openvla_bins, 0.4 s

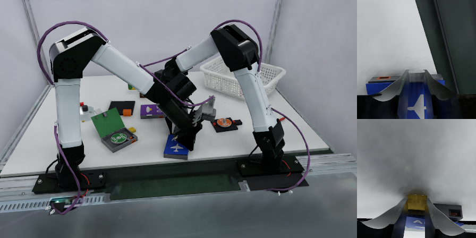R -12 51 983, -3 91 41, 99 9 -11, 24. L 49 88 884, 64 69 34, -15 55 -82, 22. Camera 607, 0 -83 -56

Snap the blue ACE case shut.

128 128 128 128 128 128 1 127 128 128 128 128 128 44
